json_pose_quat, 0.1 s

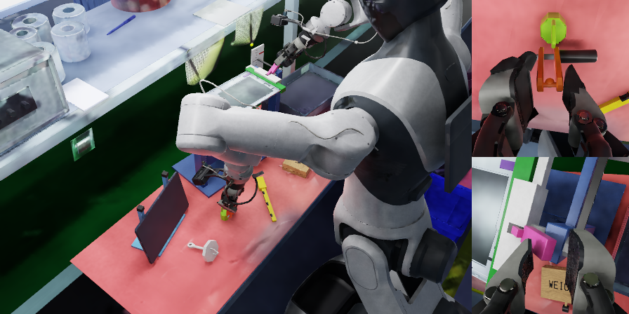R 467 -148 339, 54 41 -74, 24 -91 -33, 27. L 307 258 83, 17 5 -99, 30 -95 1, 21. Camera -311 890 1140, 49 -52 -69, -73 -69 0
{"right": {"position": [0.467, -0.148, 0.339], "rotation": [0.200, -0.929, -0.065, -0.303], "gripper": 0.027}, "left": {"position": [0.307, 0.258, 0.083], "rotation": [0.010, -0.985, -0.151, -0.086], "gripper": 0.021}}

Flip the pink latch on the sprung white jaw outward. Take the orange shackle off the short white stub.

{"right": {"position": [0.467, -0.149, 0.337], "rotation": [0.199, -0.931, -0.063, -0.301], "gripper": 0.026}, "left": {"position": [0.294, 0.263, 0.082], "rotation": [0.005, -0.983, -0.161, -0.084], "gripper": 0.005}}
